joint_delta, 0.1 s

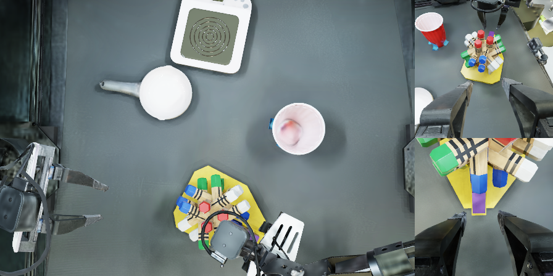R joints 23 12 10 -12 59 57, -137 -60 107, 11 22 -97, 89 -46 0, 37. L joints -12 -53 53 4 32 -5, -52 200 257, -16 -83 -53, -98 19 0, 35. Camera 7 -5 863, 7 6 -100, 0 -100 -6

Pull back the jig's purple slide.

R502502497497498502501 L500500500500500500501
